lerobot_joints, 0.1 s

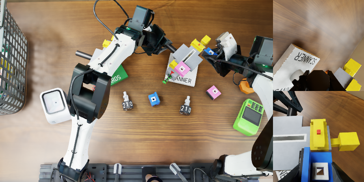R joints -14 95 59 -17 -43 -41, 412 -232 140, 58 56 -58, 69 -73 -2, 34. L joints -25 135 109 -29 34 -72, 484 -81 93, 20 -72 -67, 48 -52 70, 20. Camera 30 32 906, 30 1 -95, 0 -100 -1
{"right_j1.pos": -13.6, "right_j2.pos": 95.1, "right_j3.pos": 58.5, "right_j4.pos": -16.5, "right_j5.pos": -43.0, "right_j6.pos": -41.3, "right_grip.pos": 33, "left_j1.pos": -25.0, "left_j2.pos": 134.8, "left_j3.pos": 108.8, "left_j4.pos": -28.9, "left_j5.pos": 33.9, "left_j6.pos": -71.6, "left_grip.pos": 20}

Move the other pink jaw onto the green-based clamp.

{"right_j1.pos": -13.5, "right_j2.pos": 96.1, "right_j3.pos": 60.5, "right_j4.pos": -17.4, "right_j5.pos": -44.8, "right_j6.pos": -42.9, "right_grip.pos": 23, "left_j1.pos": -25.0, "left_j2.pos": 134.8, "left_j3.pos": 108.8, "left_j4.pos": -28.9, "left_j5.pos": 33.9, "left_j6.pos": -71.6, "left_grip.pos": 14}
